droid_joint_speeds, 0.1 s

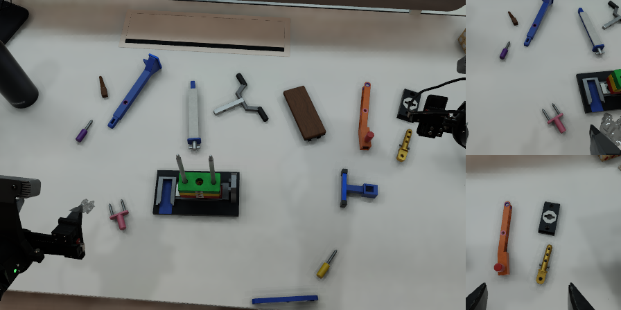R joints -2 101 90 -34 2 4, 499 -325 205, 68 -5 -73, -12 -99 -4, 57. L joints -7 54 44 -26 -1 -3, 316 269 201, 79 -9 -60, -8 -100 3, 86. Camera 149 0 765, 42 2 -91, 5 -100 0

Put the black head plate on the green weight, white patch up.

[0.01, 1.05, 0.93, -0.10, 0.20, 0.24, 0.37, 0.45, -0.41, -0.12, -0.19, 0.49, 0.39, 0.03]
